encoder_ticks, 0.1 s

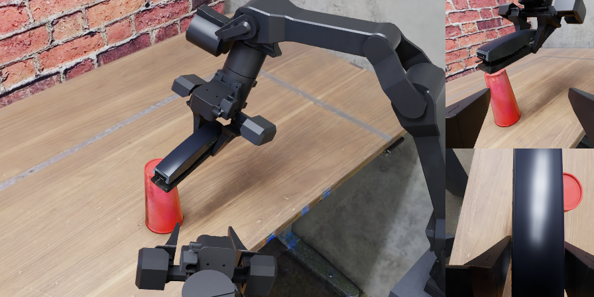R joints 14 117 113 -73 -24 -84, 411 -76 176, 10 44 -89, 97 14 18, 33. L joints -30 78 8 69 9 11, 280 52 160, 77 -64 -2, -63 -75 -19, 74. Camera -78 359 724, 55 -53 -65, -69 -72 0
2208,3381,3338,1215,1780,1096,33,1701,2934,2136,2831,2156,2170,74

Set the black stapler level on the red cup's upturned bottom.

2211,3403,3368,1207,1773,1125,0,1703,2917,2133,2812,2138,2150,82
